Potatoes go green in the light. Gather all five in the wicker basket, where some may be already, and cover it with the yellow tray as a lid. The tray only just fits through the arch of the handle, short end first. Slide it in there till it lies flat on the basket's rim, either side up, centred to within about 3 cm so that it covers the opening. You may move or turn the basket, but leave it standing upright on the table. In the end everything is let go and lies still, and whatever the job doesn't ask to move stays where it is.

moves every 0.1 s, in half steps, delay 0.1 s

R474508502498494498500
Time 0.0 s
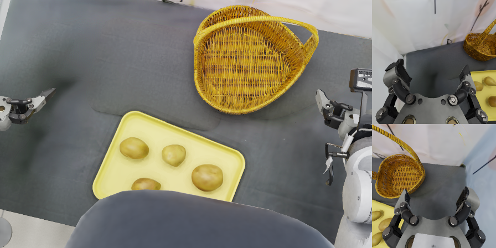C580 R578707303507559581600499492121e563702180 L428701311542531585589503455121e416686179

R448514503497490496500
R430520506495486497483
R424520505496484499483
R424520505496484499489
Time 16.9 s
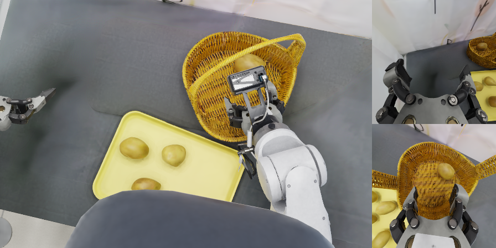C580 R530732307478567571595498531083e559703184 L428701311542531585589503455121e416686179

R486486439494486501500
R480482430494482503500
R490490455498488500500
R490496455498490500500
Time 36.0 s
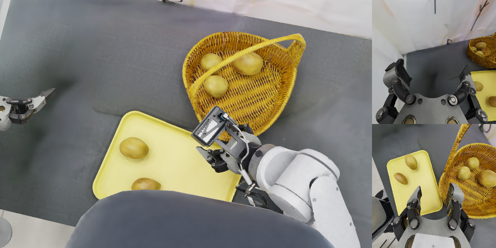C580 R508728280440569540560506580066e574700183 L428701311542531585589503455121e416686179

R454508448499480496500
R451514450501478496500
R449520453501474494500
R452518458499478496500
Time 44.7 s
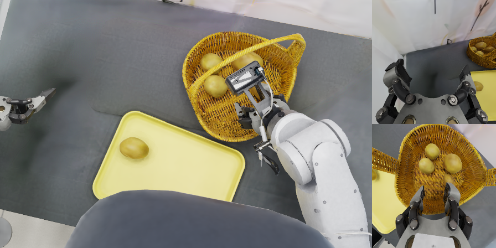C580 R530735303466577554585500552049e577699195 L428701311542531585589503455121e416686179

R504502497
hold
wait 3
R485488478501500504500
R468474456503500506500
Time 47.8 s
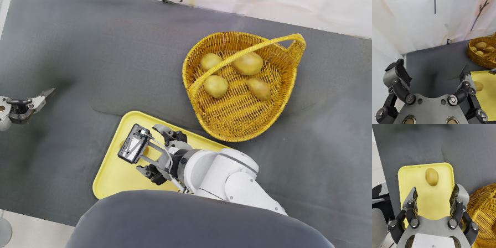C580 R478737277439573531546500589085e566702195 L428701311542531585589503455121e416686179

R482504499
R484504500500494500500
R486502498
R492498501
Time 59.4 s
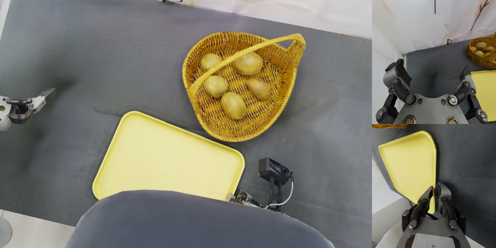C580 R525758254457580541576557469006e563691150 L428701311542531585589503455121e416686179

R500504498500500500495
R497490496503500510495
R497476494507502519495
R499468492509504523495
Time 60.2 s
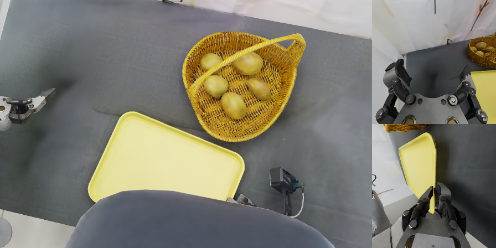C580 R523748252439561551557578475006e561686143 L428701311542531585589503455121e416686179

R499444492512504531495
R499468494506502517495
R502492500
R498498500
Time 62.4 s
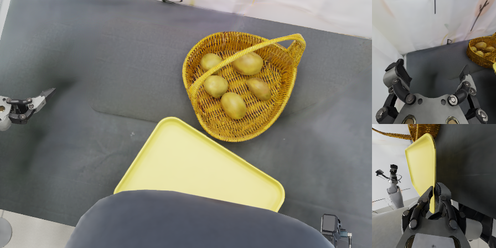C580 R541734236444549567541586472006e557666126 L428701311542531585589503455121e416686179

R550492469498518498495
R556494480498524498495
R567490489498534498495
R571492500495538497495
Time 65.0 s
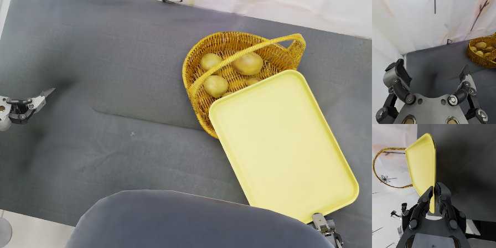C580 R567732248490555583522582448006e541668129 L428701311542531585589503455121e416686179

R471492567
R471492565
R471494565500498500495
R471496565
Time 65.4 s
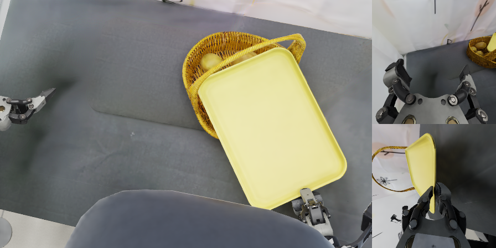C580 R562732259490556582522582447006e541676134 L428701311542531585589503455121e416686179

R471494565
R469496565502500498495
R470496561
R479496541
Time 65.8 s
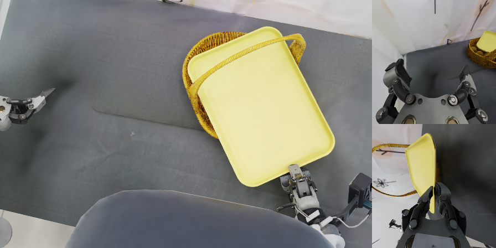C580 R556731271490556582523581447006e542684142 L428701311542531585589503455121e416686179

R486498532500498500495
R486504530
R484500532
R488502528498500500495
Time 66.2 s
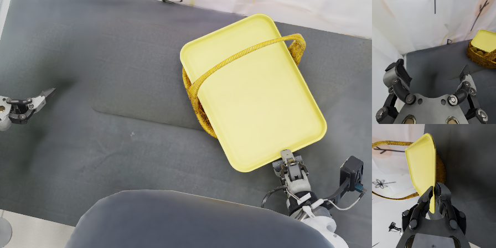C580 R552731278489556582524581447006e542689148 L428701311542531585589503455121e416686179

R494502517
R494504513
R495510509
R495512509498500498495
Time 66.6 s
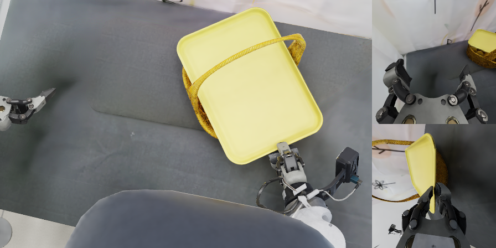C580 R551732281490557581524581446006e542691151 L428701311542531585589503455121e416686179

R495510509
R495510511
R495510509
R497506506
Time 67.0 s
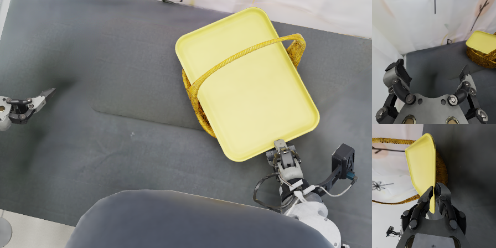C580 R551734283490558581524580445006e541693153 L428701311542531585589503455121e416686179

hold
hold
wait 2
R500502500498500498514
R502504500498500498509
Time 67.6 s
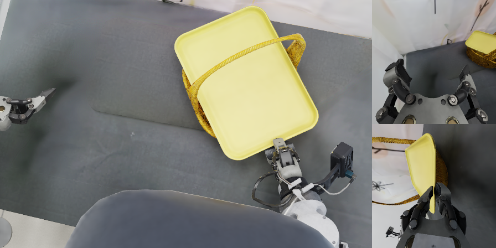C580 R550735283490558581524580445007e541693153 L428701311542531585589503455121e416686179

R501500496500500500514
R503496494500500500508
R511488478498500500505
R517480465
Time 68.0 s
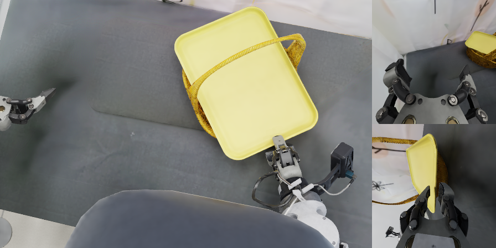C580 R550734282490558581524580446021e541692152 L428701311542531585589503455121e416686179

R522462455
R521444451
R522428453
R522424455
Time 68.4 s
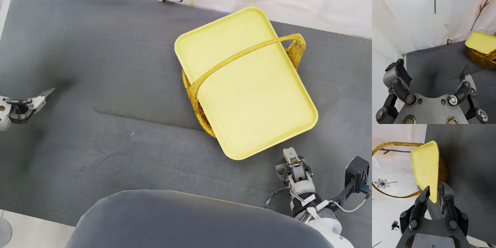C580 R555722273490558581524580445022e542687145 L428701311542531585589503455121e416686179

R512454472
R507486489
R499502496
hold
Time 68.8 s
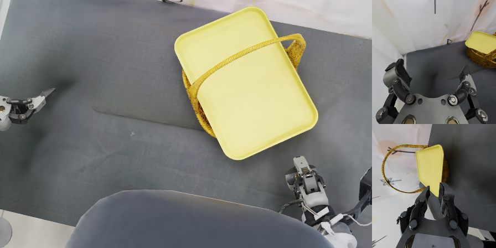C580 R556716270490558581524580446022e543684141 L428701311542531585589503455121e416686179

hold
hold
hold
hold
hold
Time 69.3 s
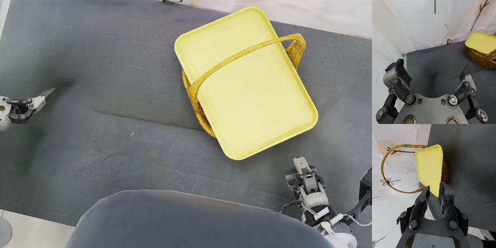C580 R557717270490558581524580445022e543684141 L428701311542531585589503455121e416686179

hold
hold
hold
hold
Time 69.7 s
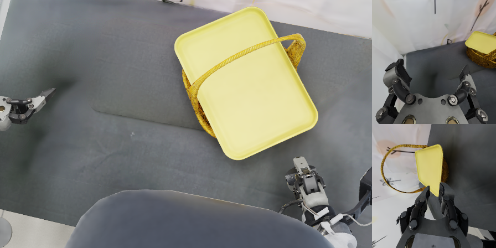C580 R556717270490558581524580445022e543684141 L428701311542531585589503455121e416686179

hold
hold
hold
hold
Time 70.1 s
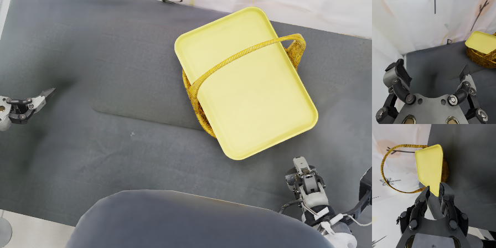C580 R556717270490558581524580445022e543684141 L428701311542531585589503455121e416686179

hold
hold
hold
hold
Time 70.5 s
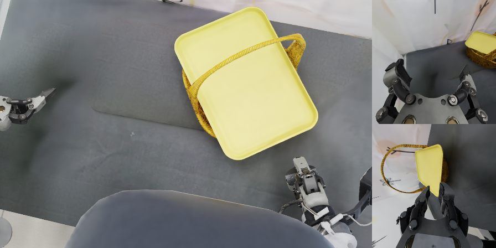C580 R556717270490558581524580445022e543684141 L428701311542531585589503455121e416686179

done
